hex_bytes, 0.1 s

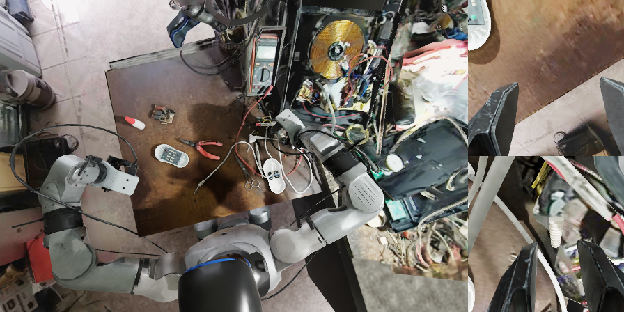R 181 672 118, -15 97 19, 77 0 63, 26. L -309 603 -9, 16 98 -8, -37 -2 -93, 54. Camera 705, 1 100 8, 100 -1 0

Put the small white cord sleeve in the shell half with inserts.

7FF802815800800800ADA80080080080080080056A
